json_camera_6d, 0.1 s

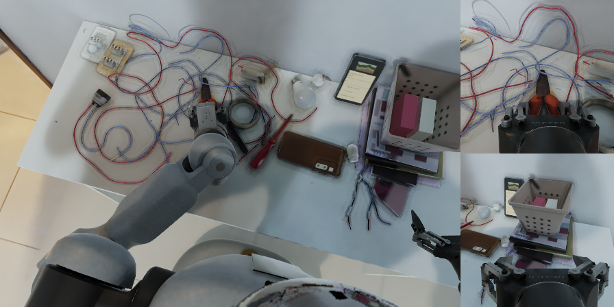R 442 120 818, 0 -63 78, 100 -1 -1, 102. L -63 -132 1038, -8 -47 88, 99 -11 3, 54. Camera 971, 0 -28 -96
{"right": {"position": [0.442, 0.120, 0.818], "rotation": [-0.016, -0.777, -0.629, 1.000, -0.014, -0.007], "gripper": 0.102}, "left": {"position": [-0.063, -0.132, 1.038], "rotation": [-0.079, -0.874, -0.479, 0.994, -0.108, 0.033], "gripper": 0.054}}

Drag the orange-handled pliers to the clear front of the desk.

{"right": {"position": [0.442, 0.120, 0.818], "rotation": [-0.016, -0.777, -0.629, 1.000, -0.014, -0.007], "gripper": 0.102}, "left": {"position": [-0.063, -0.132, 1.038], "rotation": [-0.079, -0.874, -0.479, 0.994, -0.108, 0.033], "gripper": 0.012}}
